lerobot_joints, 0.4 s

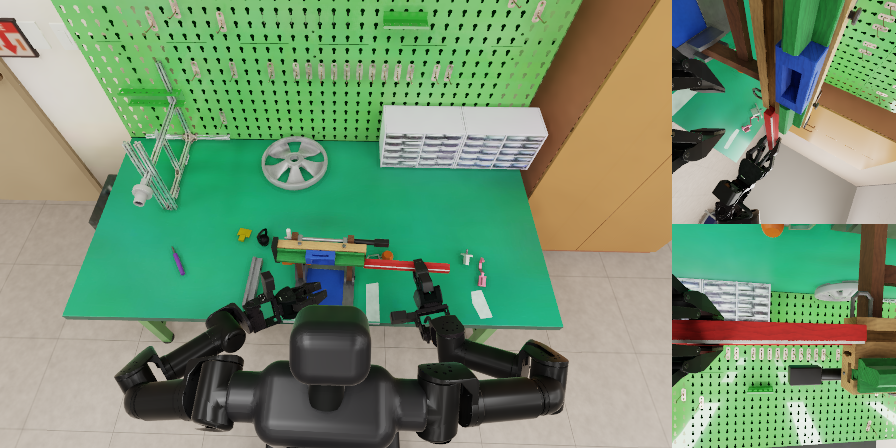R joints -35 -75 87 -128 18 44 -41, 468 -265 228, 97 24 4, -5 2 100, 25. L joints 1 58 -39 -123 67 2 -12, 374 46 213, 49 -87 -10, -75 -48 45, 39. Camera -151 -29 1428, 54 2 -84, 4 -100 0
{"right_j1.pos": -35.2, "right_j2.pos": -74.7, "right_j3.pos": 87.0, "right_j4.pos": -127.7, "right_j5.pos": 17.5, "right_j6.pos": 43.6, "right_j7.pos": -41.3, "right_grip.pos": 23, "left_j1.pos": 0.7, "left_j2.pos": 58.1, "left_j3.pos": -39.5, "left_j4.pos": -122.5, "left_j5.pos": 66.9, "left_j6.pos": 2.1, "left_j7.pos": -12.2, "left_grip.pos": 36}

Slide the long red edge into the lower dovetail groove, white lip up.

{"right_j1.pos": -35.0, "right_j2.pos": -71.4, "right_j3.pos": 87.2, "right_j4.pos": -128.8, "right_j5.pos": 18.8, "right_j6.pos": 47.6, "right_j7.pos": -40.1, "right_grip.pos": 17, "left_j1.pos": 0.7, "left_j2.pos": 58.1, "left_j3.pos": -39.5, "left_j4.pos": -122.5, "left_j5.pos": 66.9, "left_j6.pos": 2.1, "left_j7.pos": -12.2, "left_grip.pos": 37}
